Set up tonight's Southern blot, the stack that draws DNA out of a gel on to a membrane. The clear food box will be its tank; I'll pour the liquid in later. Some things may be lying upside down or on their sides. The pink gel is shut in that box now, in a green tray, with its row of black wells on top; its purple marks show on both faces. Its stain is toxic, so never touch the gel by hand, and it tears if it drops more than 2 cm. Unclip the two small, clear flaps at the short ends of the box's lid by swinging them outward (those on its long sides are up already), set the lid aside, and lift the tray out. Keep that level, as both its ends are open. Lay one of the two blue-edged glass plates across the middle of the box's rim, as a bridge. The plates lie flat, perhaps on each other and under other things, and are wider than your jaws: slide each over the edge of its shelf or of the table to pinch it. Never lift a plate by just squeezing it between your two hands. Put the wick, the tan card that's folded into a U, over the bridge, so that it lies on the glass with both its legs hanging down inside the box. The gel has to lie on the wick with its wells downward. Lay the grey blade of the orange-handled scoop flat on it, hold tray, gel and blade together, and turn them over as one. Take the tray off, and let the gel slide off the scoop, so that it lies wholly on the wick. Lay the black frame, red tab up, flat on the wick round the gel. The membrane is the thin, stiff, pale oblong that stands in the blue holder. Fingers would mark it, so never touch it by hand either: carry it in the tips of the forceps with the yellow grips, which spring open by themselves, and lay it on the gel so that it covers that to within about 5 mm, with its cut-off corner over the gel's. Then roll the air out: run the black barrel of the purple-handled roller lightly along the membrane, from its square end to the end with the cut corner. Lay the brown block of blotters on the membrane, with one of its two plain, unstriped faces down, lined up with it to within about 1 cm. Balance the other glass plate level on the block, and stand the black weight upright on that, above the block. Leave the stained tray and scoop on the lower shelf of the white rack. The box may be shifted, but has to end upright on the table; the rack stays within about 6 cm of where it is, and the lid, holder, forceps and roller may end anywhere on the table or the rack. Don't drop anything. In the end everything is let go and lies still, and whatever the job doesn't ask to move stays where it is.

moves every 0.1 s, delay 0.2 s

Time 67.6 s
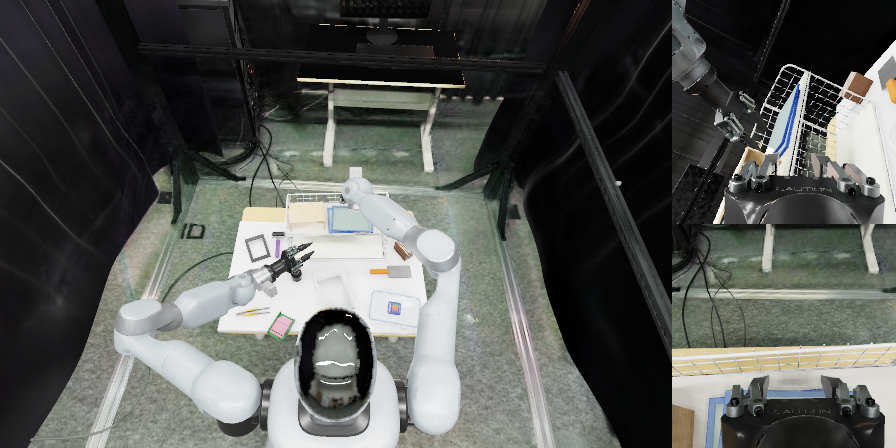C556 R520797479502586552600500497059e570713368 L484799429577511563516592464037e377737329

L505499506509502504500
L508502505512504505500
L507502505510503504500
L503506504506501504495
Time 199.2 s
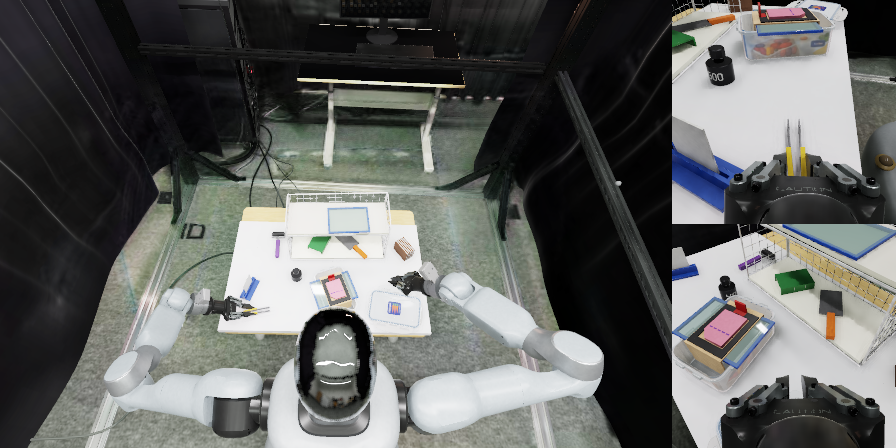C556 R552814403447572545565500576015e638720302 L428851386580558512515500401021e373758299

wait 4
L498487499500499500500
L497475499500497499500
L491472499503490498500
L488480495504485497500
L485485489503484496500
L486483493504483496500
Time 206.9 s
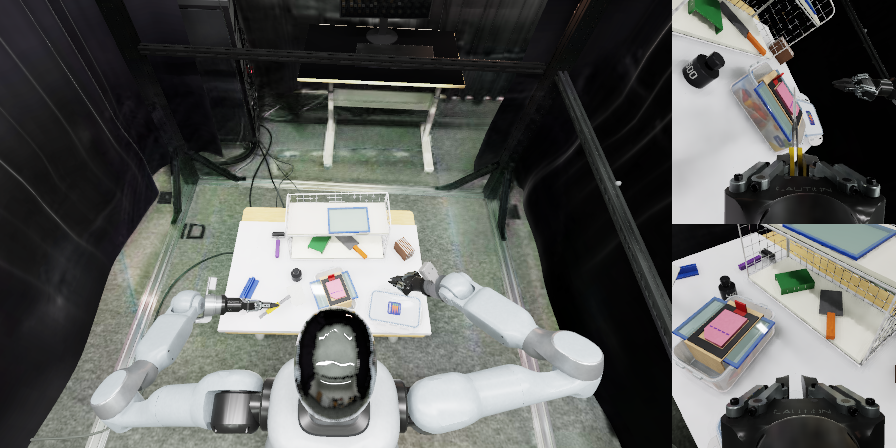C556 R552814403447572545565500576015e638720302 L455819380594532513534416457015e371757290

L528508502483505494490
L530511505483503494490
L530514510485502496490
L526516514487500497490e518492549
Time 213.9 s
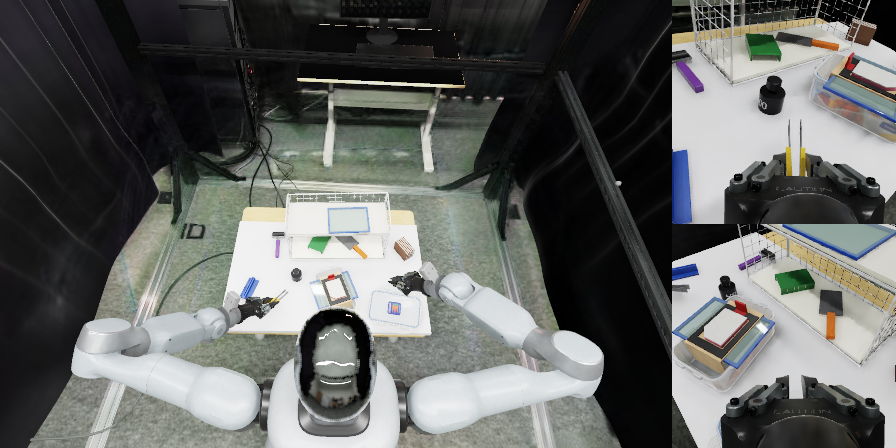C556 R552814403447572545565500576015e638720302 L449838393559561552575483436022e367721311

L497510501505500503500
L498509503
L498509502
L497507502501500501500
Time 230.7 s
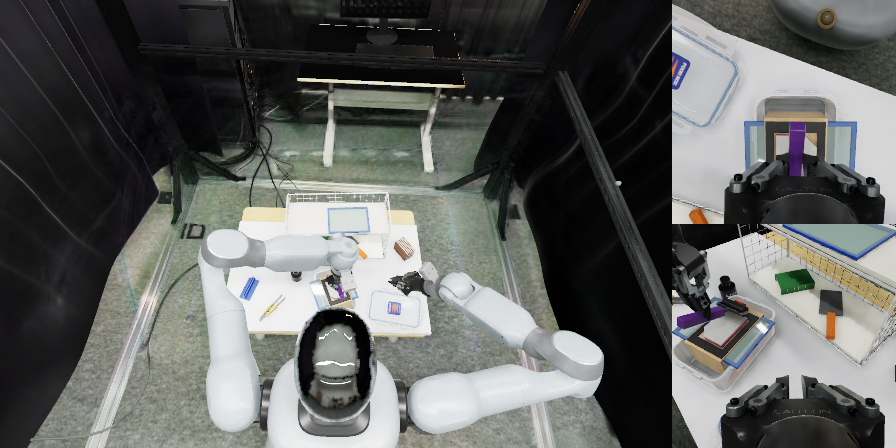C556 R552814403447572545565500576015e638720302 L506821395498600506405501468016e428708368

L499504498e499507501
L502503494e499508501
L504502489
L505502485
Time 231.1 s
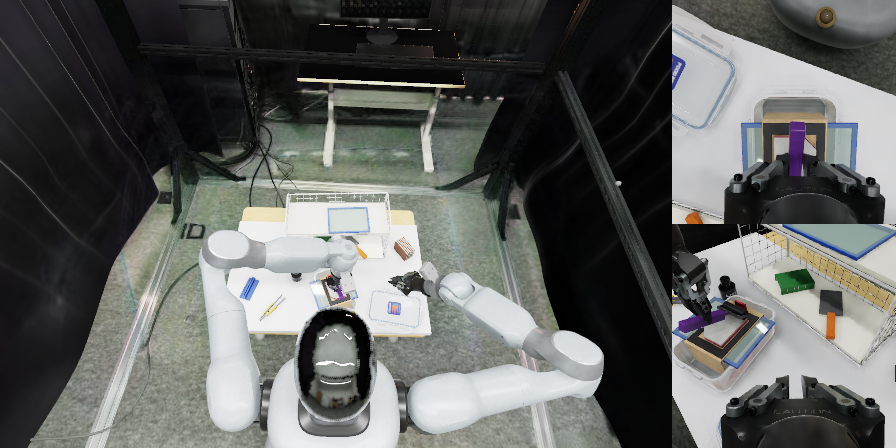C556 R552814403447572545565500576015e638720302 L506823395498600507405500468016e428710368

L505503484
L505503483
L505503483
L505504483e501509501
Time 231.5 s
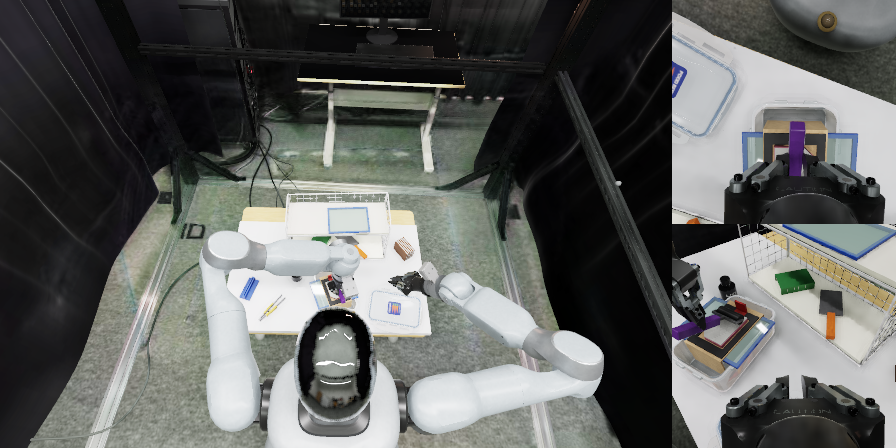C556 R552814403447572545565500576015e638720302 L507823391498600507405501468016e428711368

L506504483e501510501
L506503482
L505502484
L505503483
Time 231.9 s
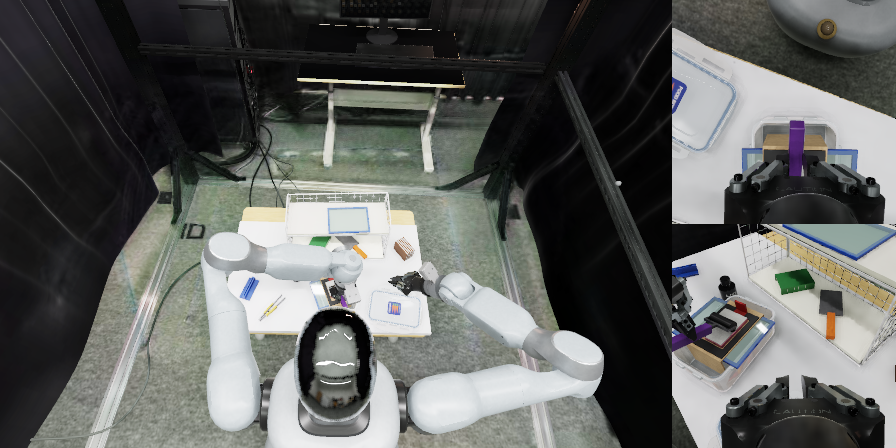C556 R552814403447572545565500576015e638720302 L509824386498600507405501468016e429713369

L505503483
L505503483
L505503483
L503503488
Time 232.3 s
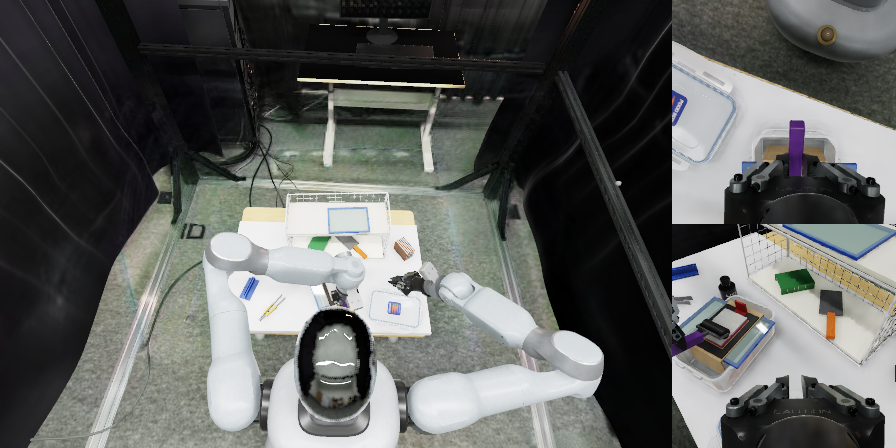C556 R552814403447572545565500576015e638720302 L511824381498600507405501468016e430713369

L502503493
L501497496
L500491496
L500486497
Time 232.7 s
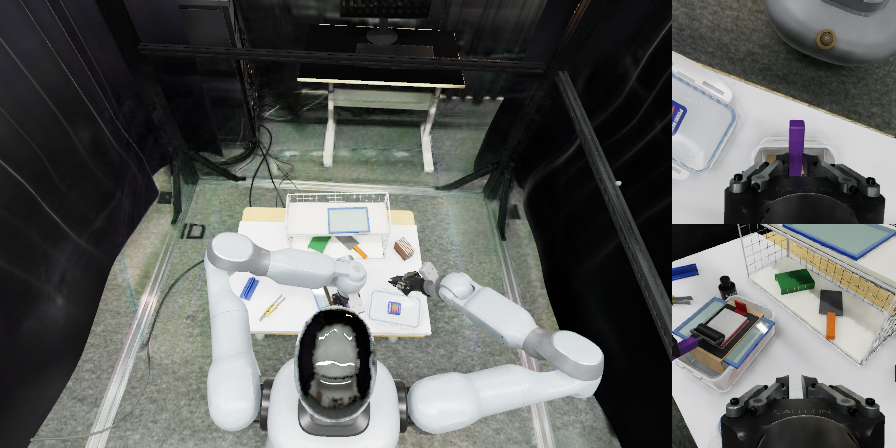C556 R552814403447572545565500576015e638720302 L512825378498600507405500468016e430713369

L500486497e497497499
L500493497
L500499497
L499501496
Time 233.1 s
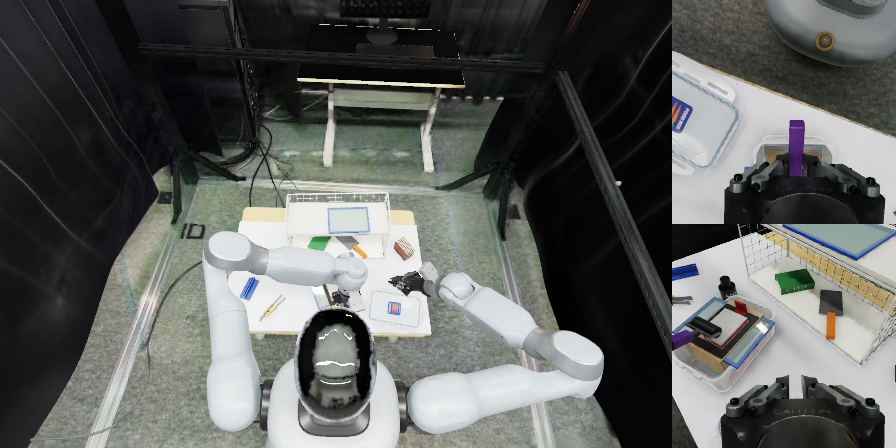C556 R552814403447572545565500576015e638720302 L512820378498600507405500468016e430712369

L499501497
L499501497
L499501497
L500501497
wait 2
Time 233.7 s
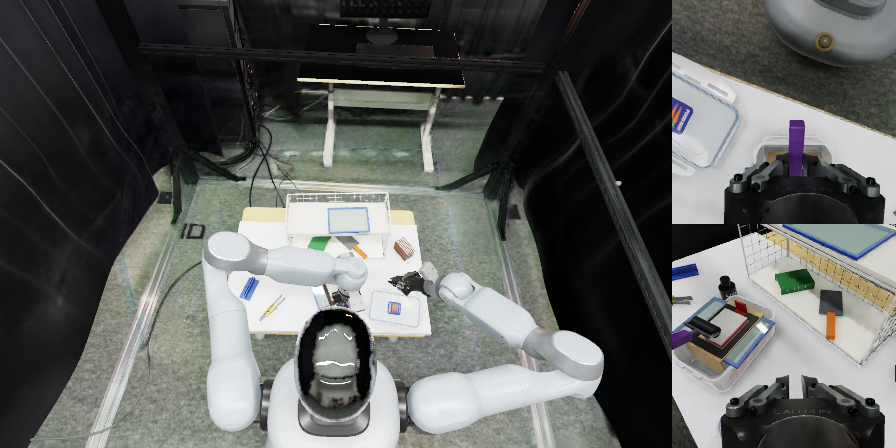C556 R552814403447572545565500576015e638720302 L512820378498600506405500468016e429712368

hold
L485499502502500501500
L470498505503500502500
L462498506504500502500
L464498505504500501500
L464498504504500502500
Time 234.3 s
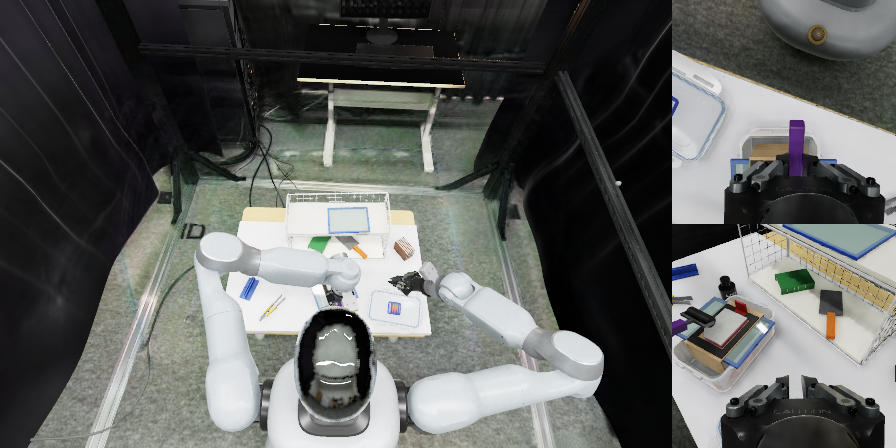C556 R552814403447572545565500576015e638720302 L504819379496600509405500468016e424710367

L464498505504500502500
L465499505504500501500
L464499507504500501500
L466499506504500502500
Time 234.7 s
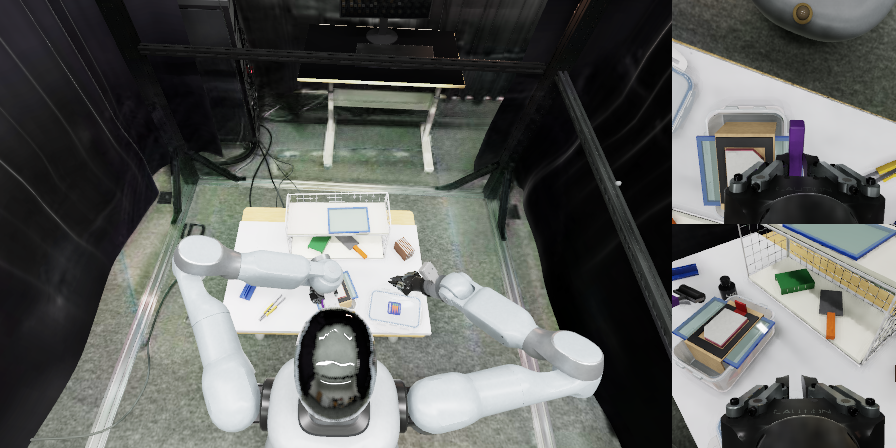C556 R552814403447572545565500576015e638720302 L490818382494599515405500468016e412707362

L467501510504500502500
L467504512504500501500
L470504513503499501500
R501485500500501500540 L472506515503500502500
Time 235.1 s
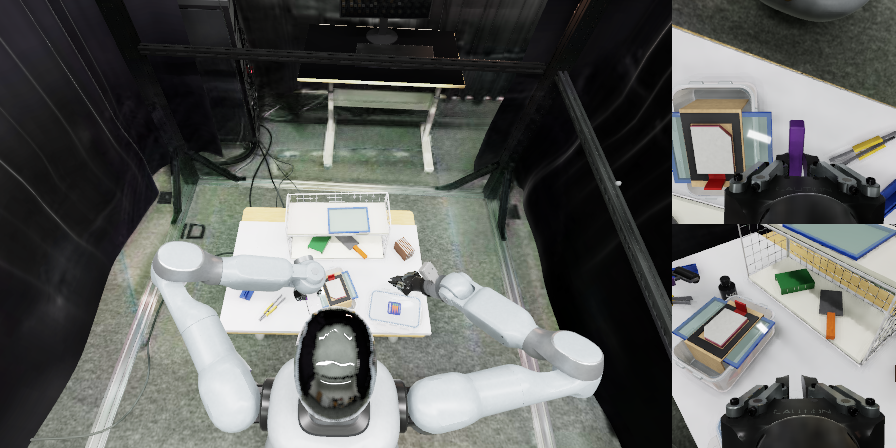C556 R552814403447572545565500576015e638720302 L476818387493597521405500469016e403705356

R501471501500501500540 L473508521504500502500
R500466503501500501540 L473509520503499501500e486509489
R506481510502502501530 L476510522503499501500e488512492
R514495516502505501519 L478513526503499501500
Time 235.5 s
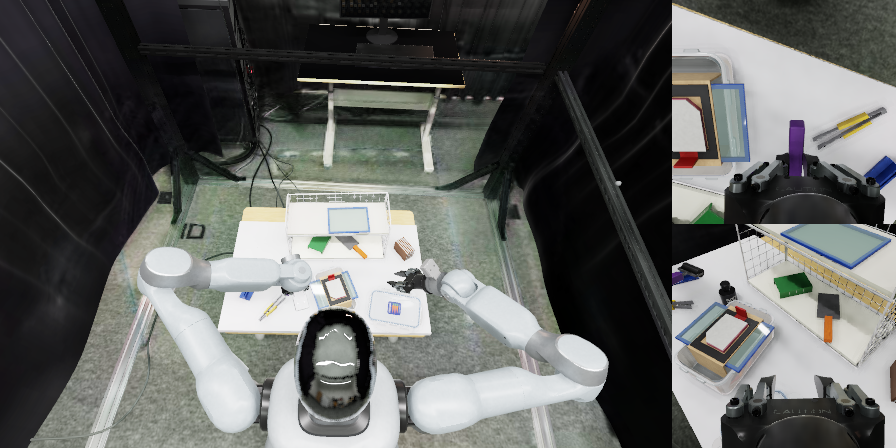C556 R552807403448573545565500576050e638719300 L465821393491596526405499469016e397706351

R518500519502506501509 L480513527504499501500
R520507521501506502500 L477514527503498501500
R521513524501507502500 L478515527503499501500
R522517525501507501500 L477515530503499501500
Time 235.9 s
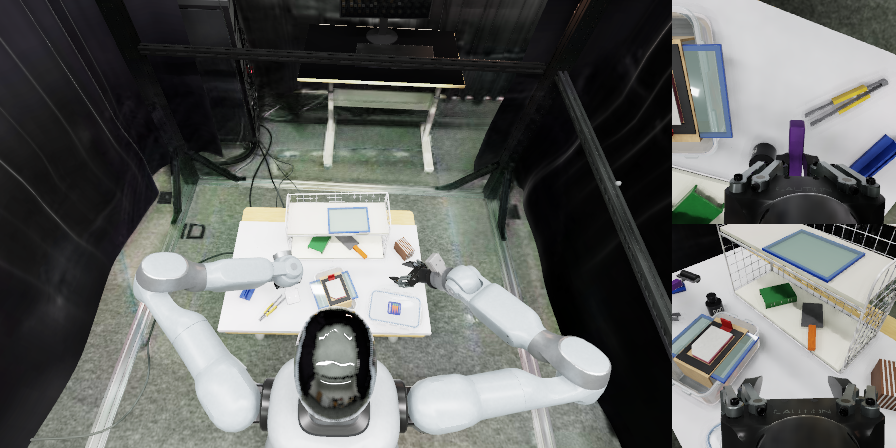C556 R557804409449571549569499572074e639719299 L458826403490595530405500469016e394709350

R519518525501506501500 L478516528502499501500
R518518527501505501500 L477515530503499502500e499514501
R517518527501505500500 L478515529503499502500e500515502
R516518528500505500500 L479514529503499501500
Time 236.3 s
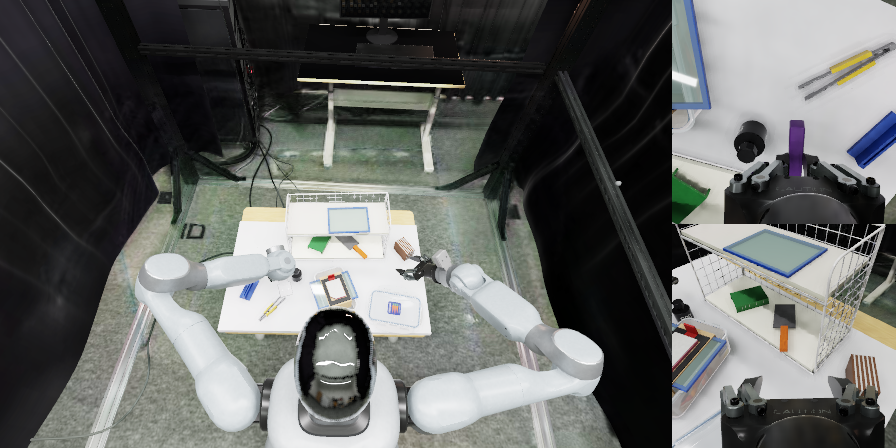C556 R565810419452568555575500566074e637720304 L450832415488593534405499468016e394713350

R513518529500504501500 L479513532504499501500
R513518529501504501500 L479515530504499501500
R515519529501504500500 L478516528503499502500
R515519530500504500500 L478516528503499502500
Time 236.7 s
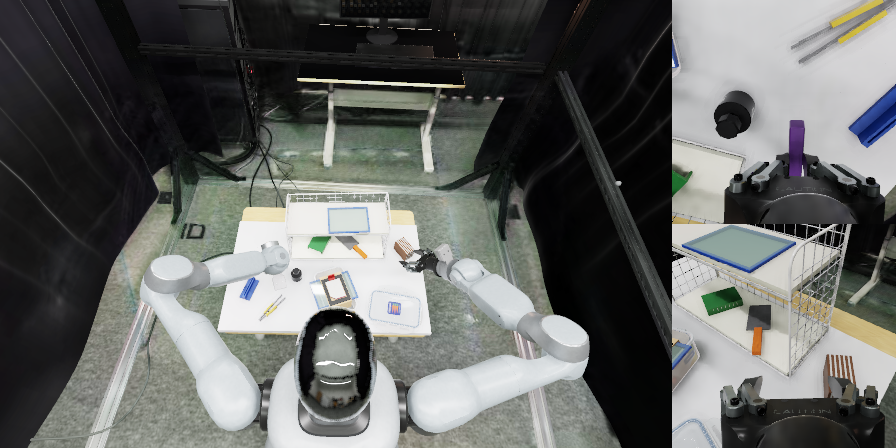C556 R570816431454567559579500561074e635722313 L443838427487592538405500468016e394718351

R513517530500504501500 L480514527503500501500e504515503
R513520528501504501500 L484515517e502515502
R512522525501504500500 L492514510
R511522520500503500500 L497512506
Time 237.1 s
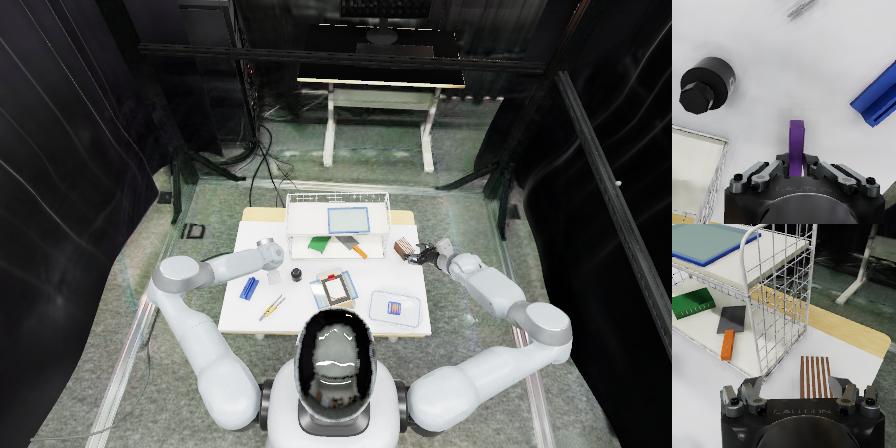C556 R575823442457565562582500557074e630725322 L436845436486590541405499468016e397723353

R506519512 L499508504
R505519505 L499504503
R502517501 L500502502
R501514500 L500502502
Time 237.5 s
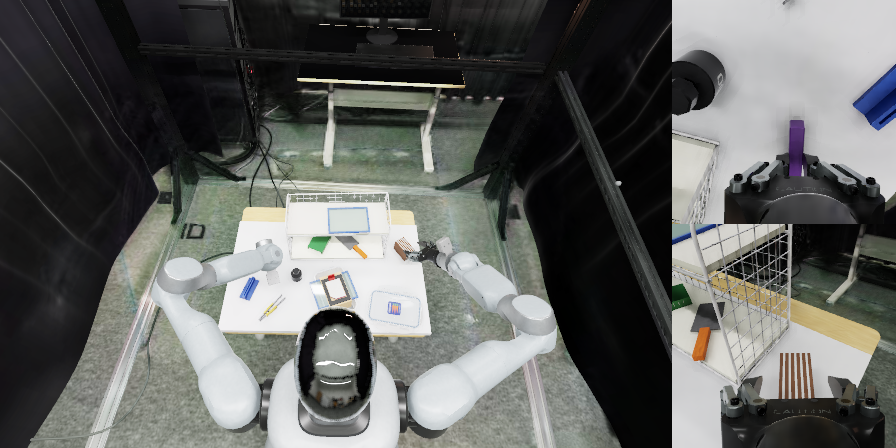C556 R578831449458565564584500555074e626730329 L435849438486590541405500468016e398726354

R501512500 L499502502
R501510500 L499501502
R501508499 L499501502
R500508499
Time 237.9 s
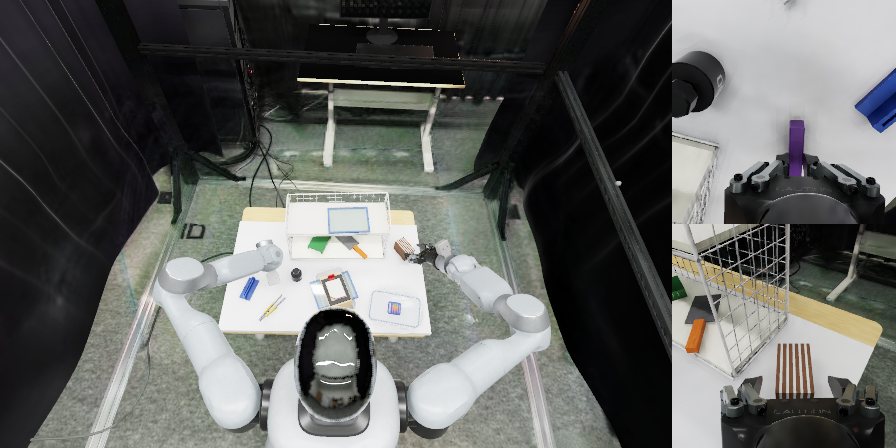C556 R579836449458565564584500555074e625732331 L435850438486590541405500468016e398726354

R500508499
R500508499 L499501501
R501506499
R500504499
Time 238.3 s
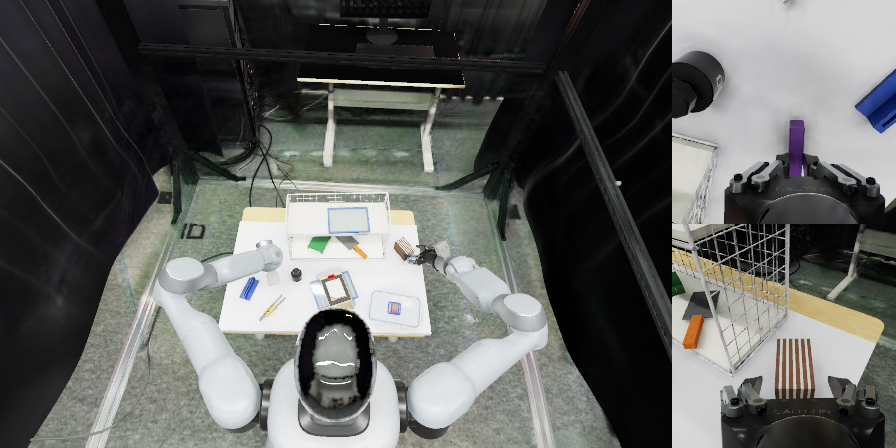C556 R579838450458565564584500555074e624734332 L435850438486590541405500468016e398727354

R500502499
R500502499 L500500501500500500520
R500502499 L500500500500500500520
L500500500500500500516
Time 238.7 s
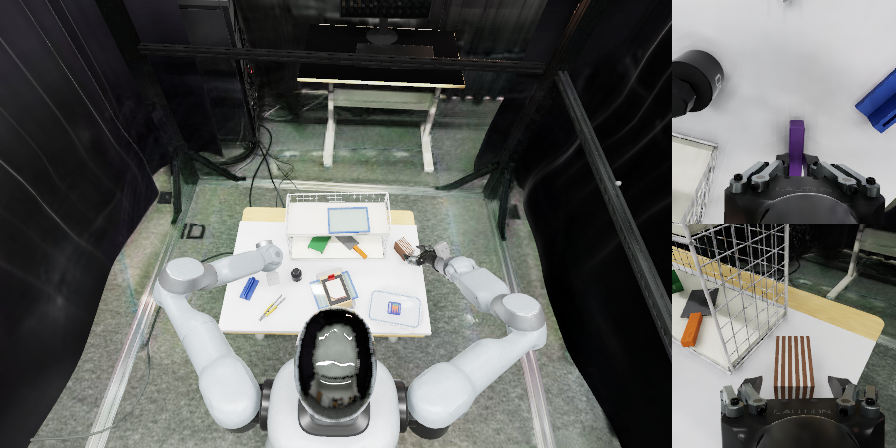C556 R579839450459565564584500555074e624734332 L435850438486590542405500468018e398727354

L500500500500500500505
hold
hold
hold
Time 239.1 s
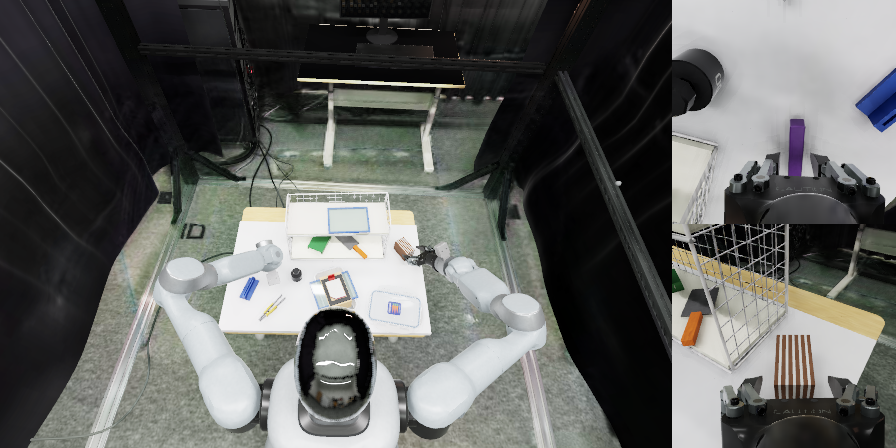C556 R579839449458565564584500555074e624734332 L435850439485590542405500468035e398727354

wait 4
R496506505
R493511509
R491511510
R495507509
R497505508
R497505507
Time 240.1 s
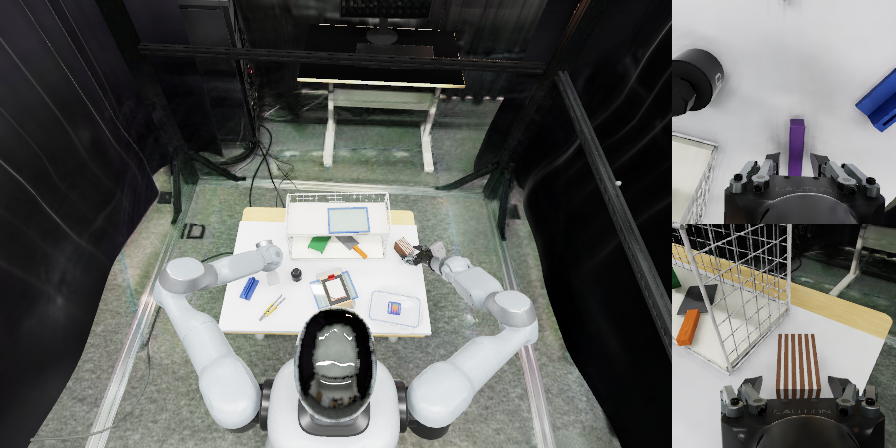C556 R576843452458565563584500555074e621737336 L435850439485590542405500468035e398727354

R498504506
R498503505
R498502505
R497502505
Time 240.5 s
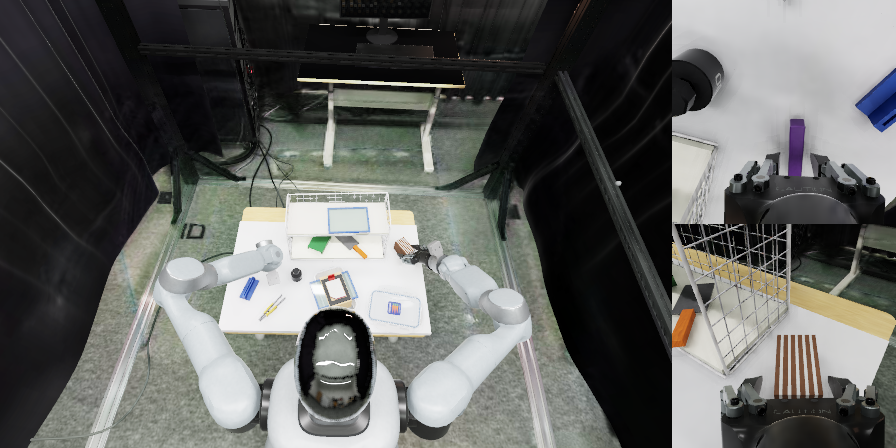C556 R575846454458565563584500555074e618739338 L435850439485590542405500468035e398727354

R497502505
R499501503500501500460
R500500502500501500460
R500499501500500500467
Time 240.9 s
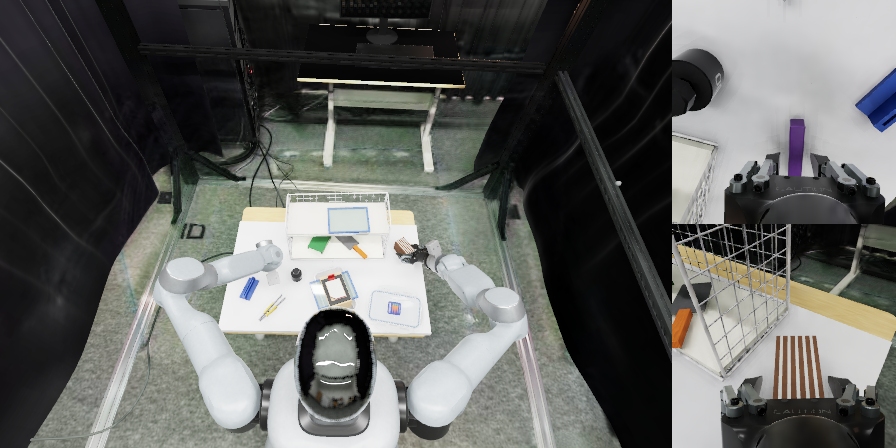C556 R574847456458565564584500555069e616740340 L435850439485590542405500468035e398727354

R500499501500500500486
R500499501500500500487
R500499501500500500487
R500499501501500500487
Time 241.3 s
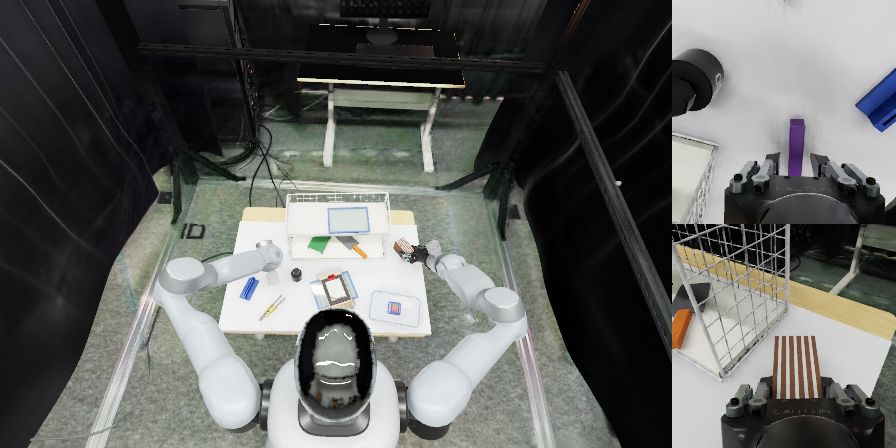C556 R574847456459565563584500554044e616741340 L435850439485590542405500468035e398727354

hold
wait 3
R500486499 L504485493
R501473498 L508470485
R501470488 L515471487499497495500
